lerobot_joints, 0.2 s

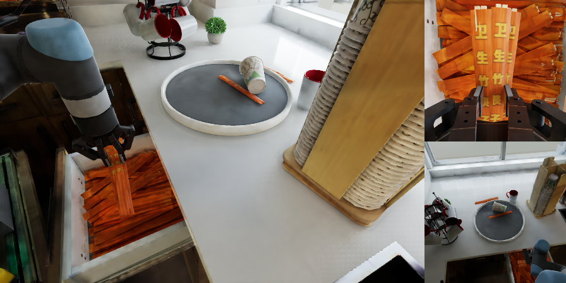R joints -220 -87 148 -151 -90 -118, 324 -97 7, 1 0 -100, 98 -22 0, 22. Camera 284 -514 405, 47 55 -69, 77 -63 2
{"j1.pos": -220.1, "j2.pos": -87.4, "j3.pos": 148.3, "j4.pos": -151.1, "j5.pos": -89.9, "j6.pos": -117.5, "grip.pos": 26}

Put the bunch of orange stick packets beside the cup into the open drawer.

{"j1.pos": -220.0, "j2.pos": -75.5, "j3.pos": 150.0, "j4.pos": -164.5, "j5.pos": -89.9, "j6.pos": -117.5, "grip.pos": 0}
